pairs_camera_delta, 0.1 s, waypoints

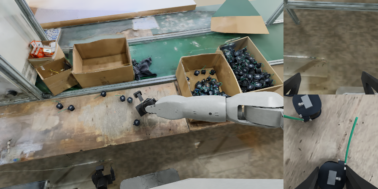R 0 87 900, -25 14 96, 83 -49 28, 35. L -244 502 928, -14 -21 97, 98 -19 10, 89. Base. Head -12 58. Camera 837, -1 -51 -86

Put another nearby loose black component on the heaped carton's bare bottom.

R: position x=-1 y=-1 z=-3 rotation rx=-0.2 ry=+0.3 rz=-0.3 grip=-35 | L: position x=+0 y=+0 z=+0 rotation rx=+0.0 ry=-0.4 rz=+0.4 | base forward=+0 left=+0 turn_left=+0.0
